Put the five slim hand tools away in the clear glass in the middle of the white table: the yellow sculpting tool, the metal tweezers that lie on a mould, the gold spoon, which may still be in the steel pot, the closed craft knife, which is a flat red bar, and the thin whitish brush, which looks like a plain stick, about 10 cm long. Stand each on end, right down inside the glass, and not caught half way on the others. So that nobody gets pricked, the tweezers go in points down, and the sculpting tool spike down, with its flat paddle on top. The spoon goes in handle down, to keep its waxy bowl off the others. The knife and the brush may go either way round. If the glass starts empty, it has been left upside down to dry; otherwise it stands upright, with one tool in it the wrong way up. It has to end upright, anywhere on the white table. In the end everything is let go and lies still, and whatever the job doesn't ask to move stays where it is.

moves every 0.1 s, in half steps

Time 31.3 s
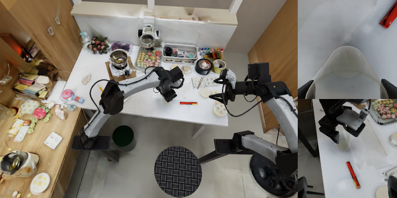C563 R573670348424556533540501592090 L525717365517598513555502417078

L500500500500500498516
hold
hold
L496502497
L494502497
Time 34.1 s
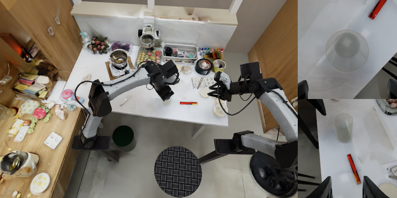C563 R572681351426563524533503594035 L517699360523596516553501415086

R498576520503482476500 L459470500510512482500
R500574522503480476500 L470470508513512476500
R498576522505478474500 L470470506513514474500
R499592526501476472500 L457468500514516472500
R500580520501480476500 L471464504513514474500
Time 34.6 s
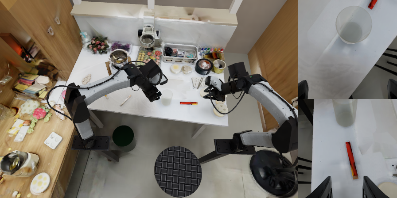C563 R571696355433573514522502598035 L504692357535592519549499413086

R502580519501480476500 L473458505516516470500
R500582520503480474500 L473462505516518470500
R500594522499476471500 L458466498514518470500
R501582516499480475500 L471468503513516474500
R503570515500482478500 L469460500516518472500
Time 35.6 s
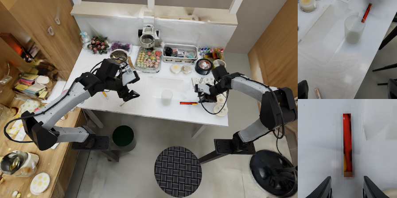C563 R571719359447585501505502600035 L482676354564572527539499408086

R501502506503496494500 L483474495510520480500
R499502504501496494500 L489482494509518483500
R500502502501496494500 L496486497507516487500
L496488499506514489500
L498490502506512489500
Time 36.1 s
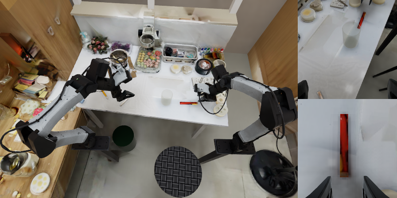C563 R571719361449586503503499600035 L477672353573564525533500405086

R502504500 L496492501506510491500
R502504498 L494492499506510491500
L496490501506510491500
L496492501504510491500
L500498502501510494500
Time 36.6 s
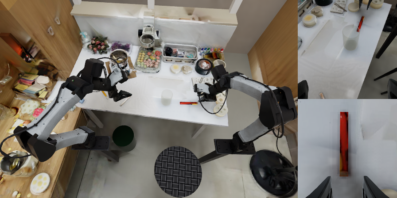C563 R571719361450586502503500600035 L474669352576559526531502405086

L504500503501508496500
L506504501500508498500
L506504503500506498500
L506504503
L506506503
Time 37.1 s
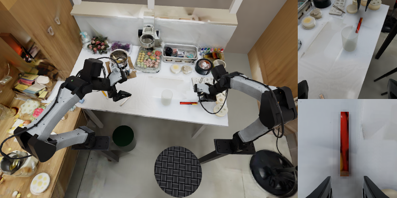C563 R571719360450586501503500600035 L474669352577558525529502404086

L505506505
L505506505
L505504507
L503502507
L501500504
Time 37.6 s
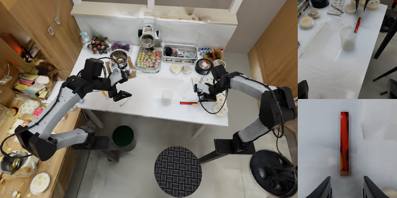C563 R571719361450586501503500600035 L475670352578558523527501404086

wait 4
R498504500
R496508499
R496514499
R494520497
R495522495
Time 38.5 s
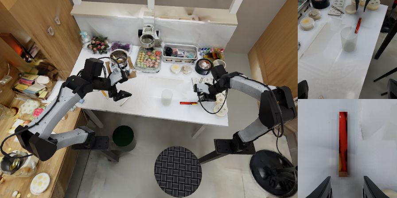C563 R571720361450586502503499600035 L475670352578558523527502404086

R494526491
R494530487
R496530487
R496530489496504499500
R496530489
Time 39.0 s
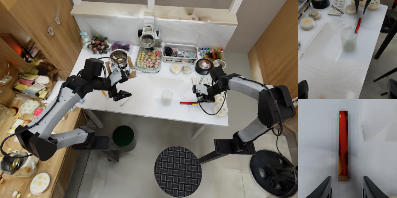C563 R570723361449586502503499600035 L475670352578558523527502404086

R496528489
R496528489
R498528491
R498528489
R498530487
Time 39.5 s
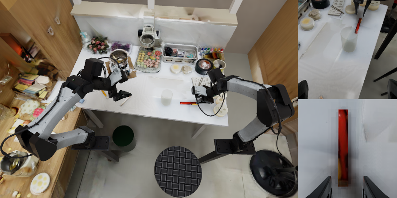C563 R569725361449586502503499600035 L475670352578558523527502404086

R498530487
R498528489
R500530490
R500530490
R502528490
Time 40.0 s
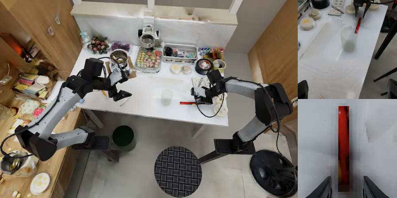C563 R569729360449586502503499600035 L475670352578558523527502404086

R502528490
R502528490
R502528488
R502530488
R502530488
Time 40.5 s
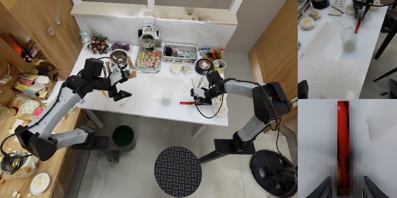C563 R569731361449586502503499600035 L475670352578558523527502404086

R502526490
R502528488
R502528490
R502526488
R502526488
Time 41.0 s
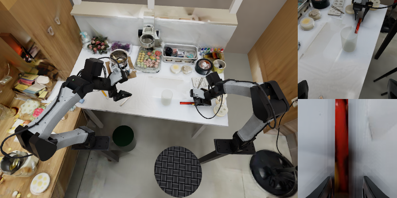C563 R568733361449586503503499600035 L475670352578558523527502404086

R503530486
R505530485494502497500
R500500500500500500500
R500500500
hold
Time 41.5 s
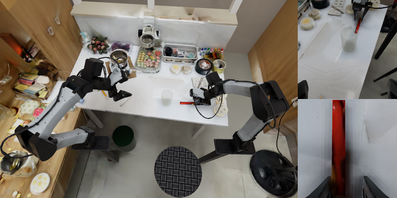C563 R568733362448585504503498600035 L475670352578558523527502404086

hold
hold
R500504498
R500504498
R500504498500500500465
R500502498500500500465
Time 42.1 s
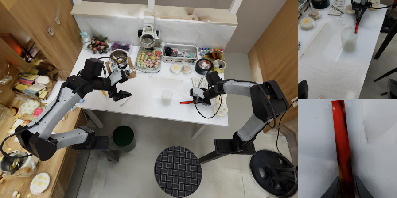C563 R568733362448585504503498600016 L475670352578558523527502404086

R500502498500500500485
R501502496500500500488
R501502496500500500488
R501502496500500500488
R501490494500498498490
R501476494501496496490
R495450495508488489490
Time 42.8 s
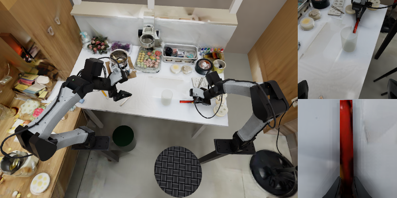C563 R568733362449586503503498600013 L475670352578558523527502404086

R491424494516480483490
R482412499525472476490
R480412500530468473490
R482426497530466469490
R487434493529466465490
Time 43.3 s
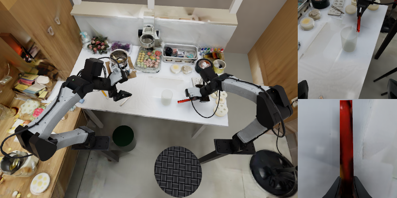C563 R562720360461592506482486597013 L475670352578558523527502404086

R489436494531466465490
R488430498533466466490
R489426502535466466490
R489422504535466466490
R489422504535466466490
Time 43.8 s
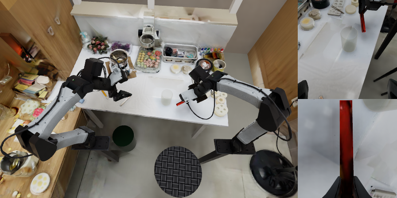C563 R557711358479597515455477586013 L475670352578558523527502404086

R489424504535466466490
R490426508535468466490
R489428512534468464490
R486430518534468462490
R483434523532468459490
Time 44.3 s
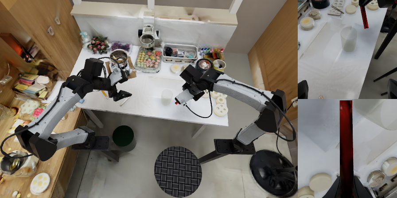C563 R550697359491595531432472568013 L475670352578558523527502404086

R485438524532468459490
R487438526533468457490
R487434526533468457490
R485432526535468458490
R485432526535468458490
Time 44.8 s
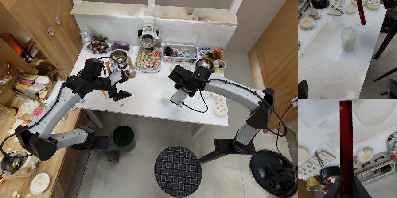C563 R543686362502588547414477546013 L475670352578558523527502404086

R485432526535468458490
R481436527535468458490
R476440528535468458490
R471462525532472461490
R469478523526478468490
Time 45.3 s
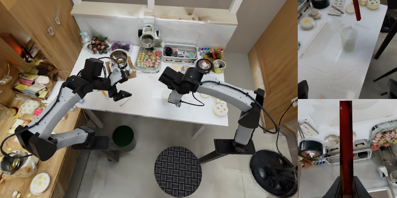C563 R535678365508578563403490524014 L475670352578558523527502404086

R470490521521484474490
R473492521518488481490
R476488520517492487490
R487482516516494491490
R487482516515496495490
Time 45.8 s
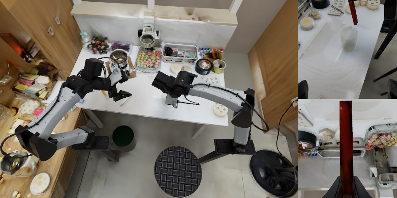C563 R531680366511574567401500516014 L475670352578558523527502404086

R485484513513496496490
R483490513513496496490
R481492513511496494490
R481492515511496494490
R487490514511498496490
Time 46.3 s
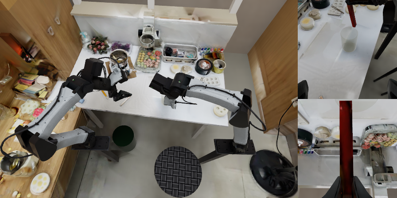C563 R528681366511572569401502513014 L475670352578558523527502404086

R493486513511500498490
R498482512510500500490
R498482512510500500490
R498484510508500500490
R500484510509500498490
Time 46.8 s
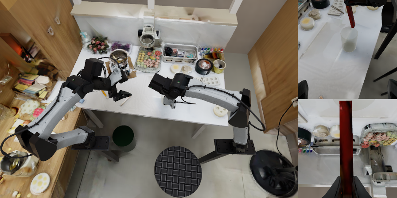C563 R527681367511570570401502513014 L475670352578558523527502404086

R500486508506500499490
R499488506
R497492504
R500496502
hold
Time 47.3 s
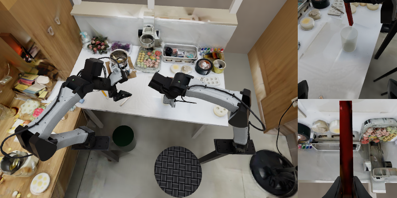C563 R527679368511568572401502513014 L475670352578558523527502404087

hold
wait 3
R504514501500502500490
R506524503502504500490
R507546503
R507556503
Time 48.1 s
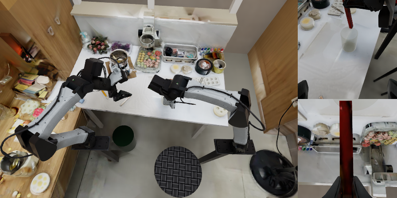C563 R527683368512568572401503513014 L475670352578558523527502404087

R501562504503504505490
R495558505504504509490
R491556506506504509490
R489556506506504509490
R491540506504504509490
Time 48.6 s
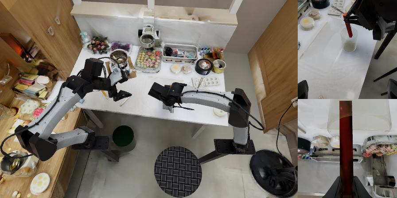C563 R528697368513568572401505514014 L475670352578558523527502404087

R491540504503504507490
R491542502503502505490
R496548501
R498546500
R496532499
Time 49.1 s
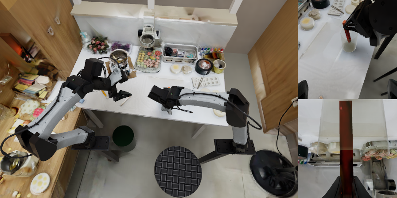C563 R527704369512567573401502514014 L475670352578558523527502404087

R496526499
R498524498
R500530498
R501532496
R503534496
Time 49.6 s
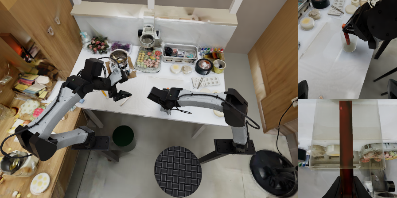C563 R525707369511567573401501514014 L475670352578558523527502404087

R503528496
R503522496
R503516496
R505514497
R505512497
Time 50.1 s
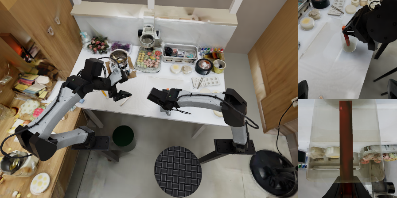C563 R525709369511567573401501514014 L475670352578558523527502404087

R505512497
R505512497
R505510497
R502504498
hold
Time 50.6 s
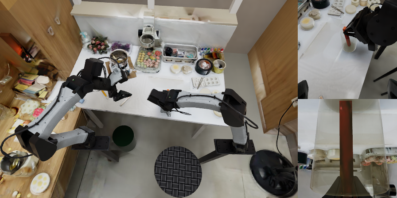C563 R526710369512567573401502515014 L475670352578558523527502404087

hold
hold
R500498500500500500514
R500498500500500500512
R500498500500500500510
hold
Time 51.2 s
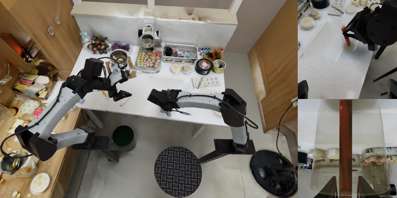C563 R526710369512567573401502515025 L475670352578558523527502404087

hold
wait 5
R495472485
R494446468
R512436468493506505500
R538436475489512506500
